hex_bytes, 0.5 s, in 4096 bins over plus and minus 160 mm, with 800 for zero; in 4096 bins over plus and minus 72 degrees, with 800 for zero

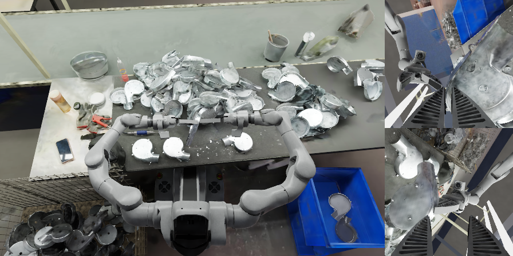R 89 1075 618, -96 28 10, -29 -82 -50, 78. L 40 1131 637, 99 11 7, -13 95 30, 12. Camera 1402, 2 88 47, 100 -2 0

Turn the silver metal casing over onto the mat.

8327D880C80080080054B3EF5D75889EE63F5F8FFF
